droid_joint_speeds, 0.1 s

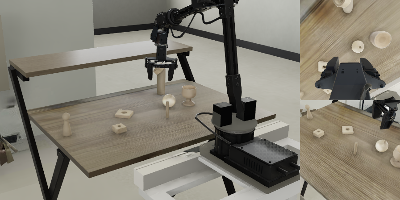R joints -6 14 5 1 69 32, 349 -29 107, 0 0 -100, -63 -78 -1, 54. Camera -609 640 454, 78 -52 -34, -55 -84 1

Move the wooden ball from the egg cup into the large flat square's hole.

[-0.09, 0.04, 0.05, 0.00, -0.05, 0.51, 0.01]
